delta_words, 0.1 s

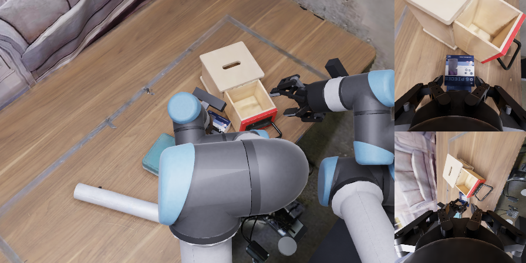R 215 947 676, -61 70 37, 60 71 -37, 59. L 32 1143 713, 22 91 34, 83 0 -55, 85. Camera 1183, 0 85 53, 100 0 0

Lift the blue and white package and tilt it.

R tipaway 0 open 1 L down 15 near 1 tipaway 0 open 1
